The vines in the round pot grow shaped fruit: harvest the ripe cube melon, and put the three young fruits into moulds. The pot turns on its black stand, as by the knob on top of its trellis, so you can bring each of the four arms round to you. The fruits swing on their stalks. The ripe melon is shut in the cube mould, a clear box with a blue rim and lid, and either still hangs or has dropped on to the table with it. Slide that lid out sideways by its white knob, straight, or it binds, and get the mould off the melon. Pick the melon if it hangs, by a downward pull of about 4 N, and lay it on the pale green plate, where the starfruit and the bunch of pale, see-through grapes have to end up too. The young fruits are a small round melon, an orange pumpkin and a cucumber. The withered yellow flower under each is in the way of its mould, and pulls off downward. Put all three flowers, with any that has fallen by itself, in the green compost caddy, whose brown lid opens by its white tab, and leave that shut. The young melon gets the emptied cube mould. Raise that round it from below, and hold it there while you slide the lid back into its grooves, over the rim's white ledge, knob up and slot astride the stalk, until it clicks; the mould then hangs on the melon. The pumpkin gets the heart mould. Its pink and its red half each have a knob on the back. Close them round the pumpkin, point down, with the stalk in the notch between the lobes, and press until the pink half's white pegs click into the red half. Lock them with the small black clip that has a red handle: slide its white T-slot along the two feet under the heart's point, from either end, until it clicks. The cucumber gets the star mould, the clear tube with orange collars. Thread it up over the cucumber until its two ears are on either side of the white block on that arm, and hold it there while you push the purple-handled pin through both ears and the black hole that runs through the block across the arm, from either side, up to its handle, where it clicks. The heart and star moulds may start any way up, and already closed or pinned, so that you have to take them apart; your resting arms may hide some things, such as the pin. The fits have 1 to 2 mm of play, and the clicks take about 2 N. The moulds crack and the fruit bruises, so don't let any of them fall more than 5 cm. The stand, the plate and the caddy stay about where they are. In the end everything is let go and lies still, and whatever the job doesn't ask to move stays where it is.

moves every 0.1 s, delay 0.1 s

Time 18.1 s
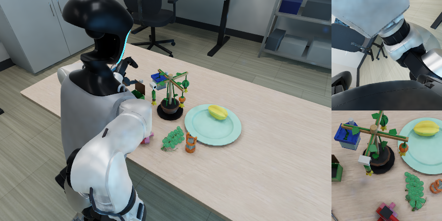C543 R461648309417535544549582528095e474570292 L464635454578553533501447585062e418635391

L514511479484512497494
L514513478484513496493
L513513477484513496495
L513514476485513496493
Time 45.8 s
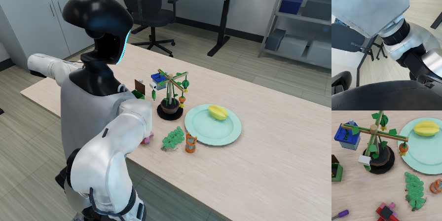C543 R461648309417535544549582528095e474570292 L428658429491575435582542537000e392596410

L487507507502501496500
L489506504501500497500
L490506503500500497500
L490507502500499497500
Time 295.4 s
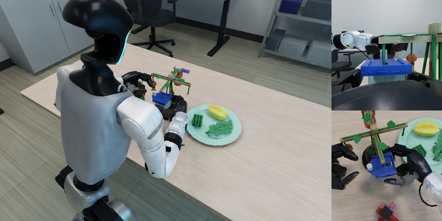C543 R496642415419482556557503582066e495635337 L479633427582500442558495582028e407629398

R497499500
R497499500
hold
R498499500
hold
R498499500
R498499501
R498499501
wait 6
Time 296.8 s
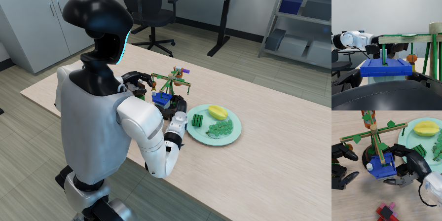C543 R496642416419482556556504583066e495635337 L479633427582500442558495582028e407628397

hold
R504501497 L486501499494501501500
R507501494 L473504499488502502500
R516502489 L463501498484502502500
R524504484 L462497498484502500500
R532502481498500497491 L463492498484502499500
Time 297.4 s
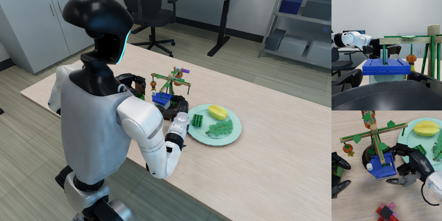C543 R498642414418483555556502583066e496635335 L470635426580494441560508580028e402626395

R536498479497500494491 L465488498485502498500
R531497483497500494494 L474489499489501499500
R527489491496500491480 L486492500494500499500
R527482497494499487482 L495496501
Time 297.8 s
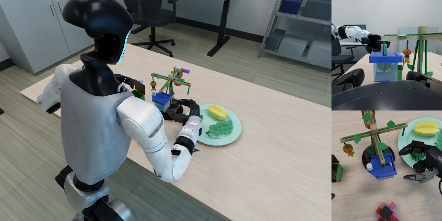C543 R508642408417490555555502584061e502632332 L460632425579484440562520576028e396621392

R522478504492500484470 L497499501
R515479511491501483478 L497500501
R507480515492503482469 L498500501
R506483515492505481478 L498500501
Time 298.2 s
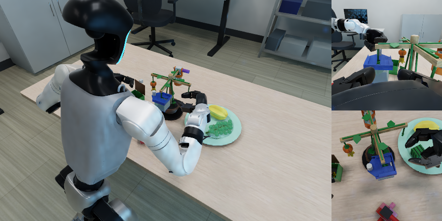C543 R513634411415509552552498585030e510628335 L459631425578483440562520576028e395621392

R506483513494506481476 L498501501
R508482511495508481485 L498500501
R510481509496508482494 L498501501
R510483506497508484500 L498501501
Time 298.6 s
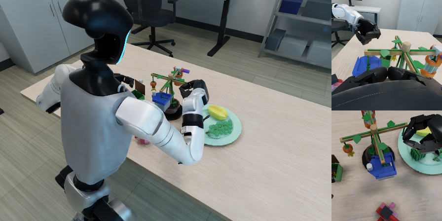C543 R513627416422530555555491583000e515624341 L459631425578483440562520576028e395621392

R511486504498508487500 L498501501
R511495502499508489500 L498501501
R511501502500507490500 L498500501
R510505501501506493500 L498500501
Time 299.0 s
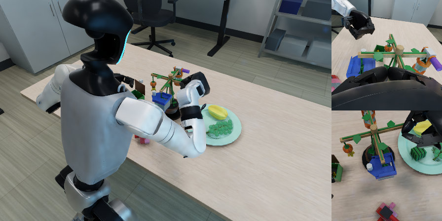C543 R514623418430542558558485580000e517622345 L459631425578483440562520576028e395621392

R509506501501504496500 L498500501
R508507500501503498500
R507508500
R507507499
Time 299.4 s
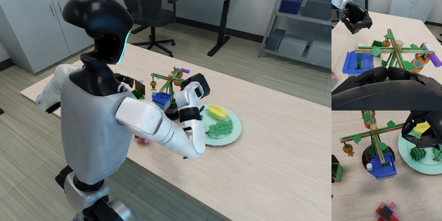C543 R515626418433544560559482579000e517622344 L459631425579483441562520576028e395621392

R507504500
R507501500
R507500500
R507500499
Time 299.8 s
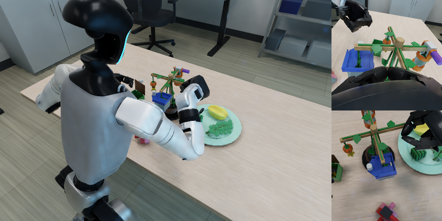C543 R515627418433544560559482579000e516623343 L459631425579483441562520576028e395621392

R507500499
R507500499
R507499500
R507499500
R507499499
R506499499
R506499500
R506499500
R506499499
R506498499
R505498500
R506499499
R505499499
R505498500
R506498500
R506498500
R506498500
R505498500
R505498500
R505498500
R505498500
R504501500
R504505500
R504507500
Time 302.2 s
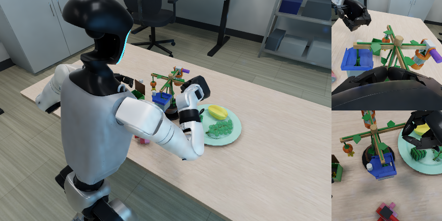C543 R516628418434545560559482578000e516623343 L459631425579483441561521576029e395621392

R503507500
R503505502
R504504505
R505504506
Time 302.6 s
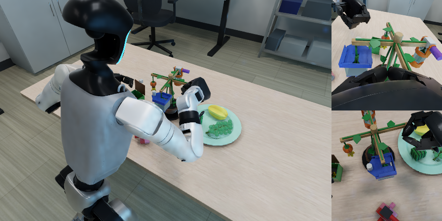C543 R516630418434545561560482578000e515624343 L459631425579483441561521576029e395621392

R505502506
R505500506
R506499507
R506499508
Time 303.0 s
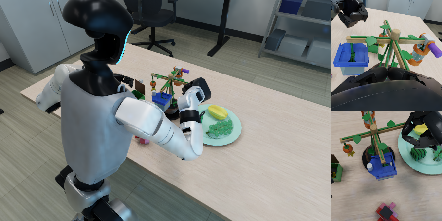C543 R517631420434545561560482578000e515624344 L459631425579483441561521576029e395621392

R506499508
R506499508
R505499506
R505499506
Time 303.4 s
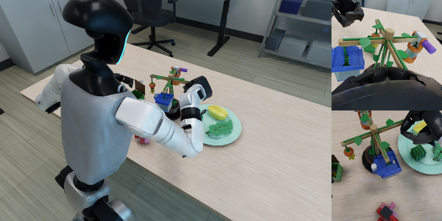C543 R519631423435545561560482578000e516623346 L459631425579483441561521576029e395621392

R505499507
R506499508
R506499508
R506499507
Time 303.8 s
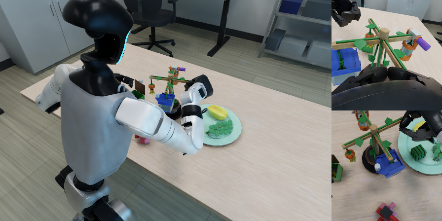C543 R520631425435545561560482578000e516622348 L459631425579483441561521576029e395620392

R505499506
R504499506
R504499507
R504499508
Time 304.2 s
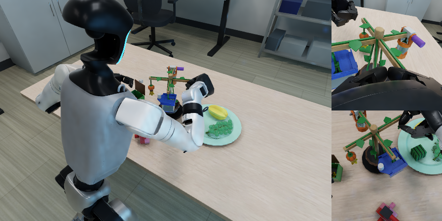C543 R521631427435545561560482578000e516621350 L459631425579483441561521576029e395620392

R504499509
R504499509
R504498507
R503498506
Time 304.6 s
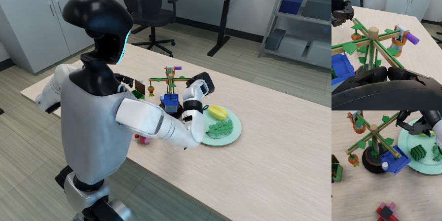C543 R522631430435545561560482578000e516620353 L459631425579483441561521576029e395620392

R503498507
R502498509500499499500
R502498510
R502498509
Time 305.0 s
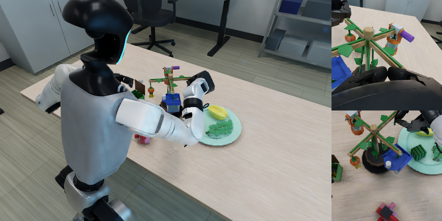C543 R523631432434545561560482578000e516619355 L459631425579483441561521576029e395620392

R502498507
R502498507500499500500
R501498508
R500498509
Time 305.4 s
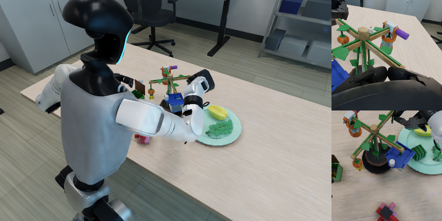C543 R523631435434545560559482578000e516618357 L459631425579483441561521576029e395620392

R500498510501499499500
R500498510
R500497508501499499500
R500497507
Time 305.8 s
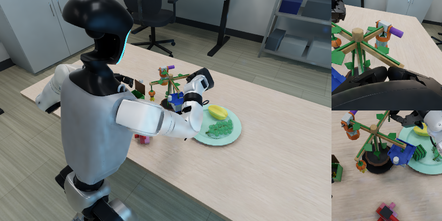C543 R523631438433545560559482579000e515617360 L459631425579483441561521576029e395620392

R499497508500498499500
R498496510
R498496510
R498497509
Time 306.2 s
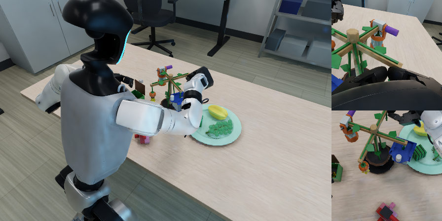C543 R523631440433545559558482580000e515615362 L459631425579483441561521576029e395620392

R499497507501498499500
R498496508
R497496508
R495496509501498500500
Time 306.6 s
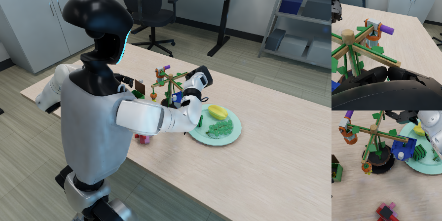C543 R522632442432545558557482580000e514614364 L459631425579483441561521576029e395620392

R495496509
R495496510501497499500
R496496508
R496496507
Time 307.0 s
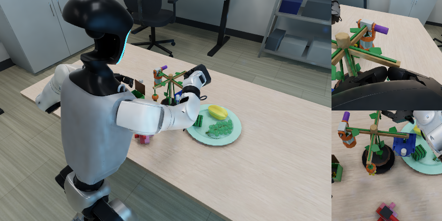C543 R521632445431545557555482581000e513613367 L459631425579483441561521576029e395620392

R496495507501498499500
R494495509
R494496509501497499500
R494496509
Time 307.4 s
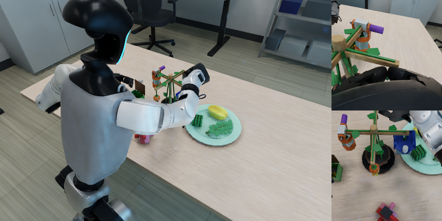C543 R519632447430545556554482582000e512611369 L459631425579483441561521576029e395620392

R496496508
R498496505
R499495503
R501493501
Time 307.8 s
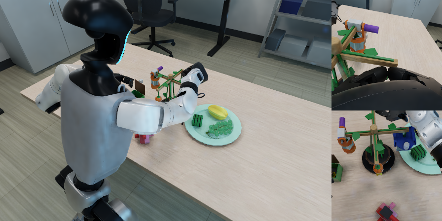C543 R518632448429545555553483583000e511610371 L459631425579483441561521576029e395620392

R503492499
R504492499
R503491499
R501491500
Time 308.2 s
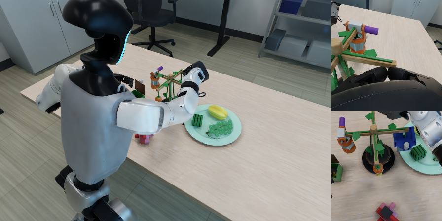C543 R519630448429545555553481583000e511610370 L459631425579483441561521576029e395620392

R501488500
R501488500
R501489501
R500491501
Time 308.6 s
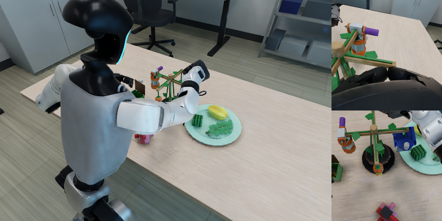C543 R519629448430546554553482583000e512610370 L459631425579483441561521576029e395620392

R500493502
R500493502
R501494502
R501494502
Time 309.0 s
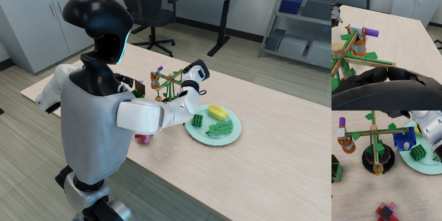C543 R519628448430546554553482583000e512610370 L459631425579483441561521576029e395620392

R500494502
R500494502
R500494502
R500493502
R500493502
R500493502
R500494501
R500494502
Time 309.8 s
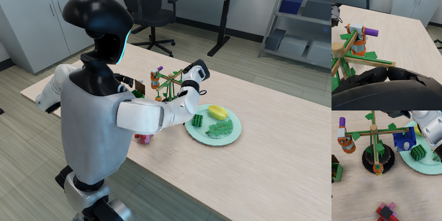C543 R519628448430546554553482583000e512609370 L459631425579483441561521576029e395620392

R500495501
R500496501
R500496501
R500496501
R500496501
R500496501
R500496501
R500496501
R500497501
R501498500
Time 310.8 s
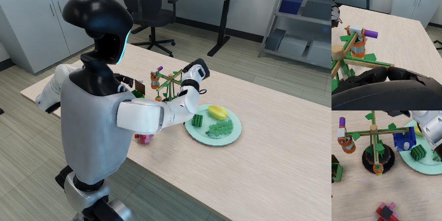C543 R519627448430546555552481583000e512609370 L459631425579483441561521576029e395621392

hold
hold
R501493500 L506509499501498503505
R501486499 L512517499503495506505
R502482489499497500514 L521527497505492509508
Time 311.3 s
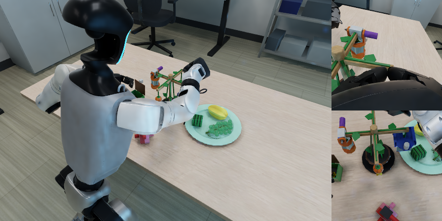C543 R519626448430546555552481583000e513609370 L459633425580484442560521577029e395621392

R503481478499494499508 L526531495507490511508
R502487481499495499506 L520523495506493508507
R497491476498493499507 L521520493508494508509
R495492469496492498508 L525519493511492508508
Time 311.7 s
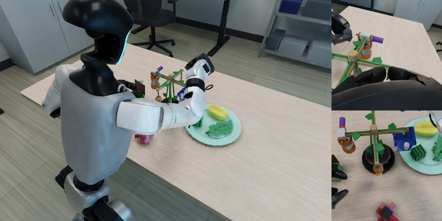C543 R521619442428547551547481586001e517609365 L466641424587497451549521585032e400626391

R494493460495490496512 L531515491514491507509
R488494460494489496511 L530510491515492506508
R489498471495492498509 L522505492511495504507
R488501471494492497512 L520500492510495502506
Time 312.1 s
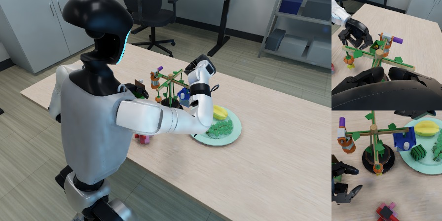C543 R519616430425553540537483592007e522609356 L475646423591510461538512592036e405630389

R486505467492492497511 L521497492511495501505
R488506466491492496510 L521494492511495500505
R485509467491492496513 L514496494508498501505
R485512466490492496511 L507497495504500500505
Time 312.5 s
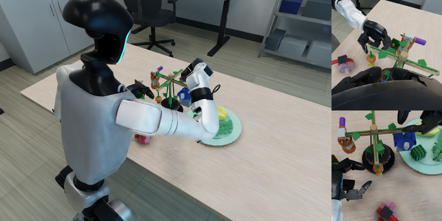C543 R514617419424560527526490596013e525609350 L481646421594516469531502595037e409632388

R486514468490493497509 L504498496
R485517470489493497512 L504497496
R485521470488492497511 L504498496
R487522472489493498510 L503498496
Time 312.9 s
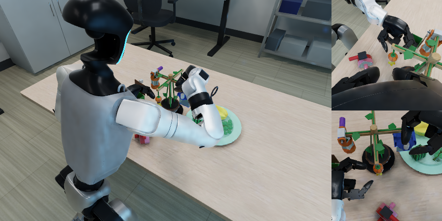C543 R508621408426566511515500599020e527608344 L482646421594517470531500595038e410632388

R487527475489494499513 L503498496
R487531478489494499511 L503498496
R488531481489495499509 L503498497
R490534487491495499507 L503498497
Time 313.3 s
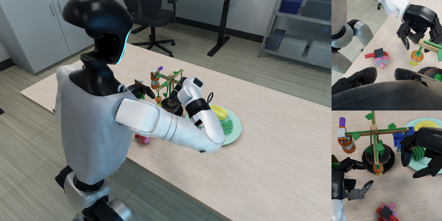C543 R503630400426568495505513599027e526609340 L482646421594517470531500595038e410632388

R490539492493496500506 L503498497
R491539496494496500506 L503498497
R490539497495496499505 L503498497
R490539497495496499505 L502498498
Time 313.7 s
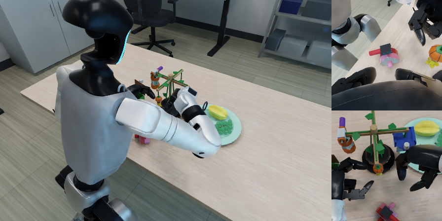C543 R498641397427567484498521598029e525613339 L482646421594518470531500595038e410632388

R489538497495497499505 L502498498
R494527497496498499505 L502498498
R495522496497498499500 L502498498
R495520495498498499500 L502498499
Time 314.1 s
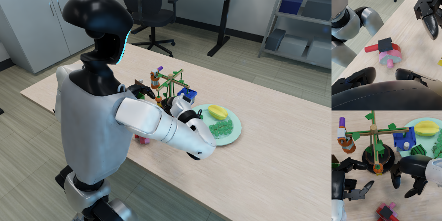C543 R494651397429567478493525597029e522616341 L482646420594517469531499595038e410632388

R493519495498498500500 L502498499
R494517496498498500500 L502499499
R495515496 L502499499
R496513496498499500500 L502499499
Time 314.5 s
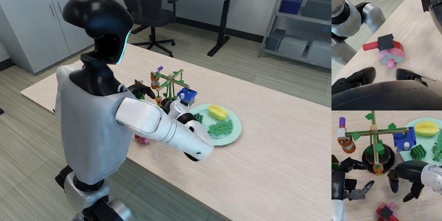C543 R492656396430567474490527596030e521618341 L482646420594517469531499595038e410632388

R497512496 L502499499
R497511497499500499500 L502499499
R496511497499500500500
R497510497
